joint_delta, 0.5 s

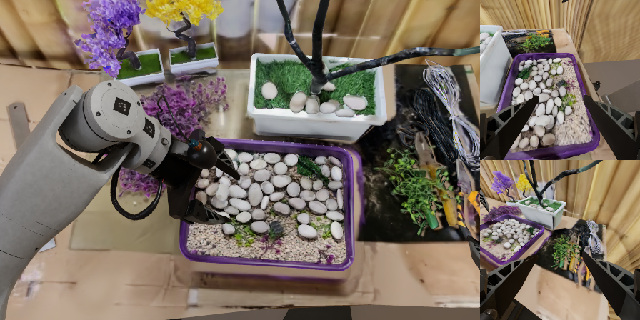R joints -124 -78 153 -120 0 28 82, 255 -409 175, 75 31 -59, 38 -93 0, 82. L joints 62 -58 -53 -100 4 32 -84, 330 -10 135, -20 -66 -73, -98 19 10, 82. Camera 110 -20 827, 38 -1 -92, -2 -100 0

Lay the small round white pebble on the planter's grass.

L416530632528509505491500
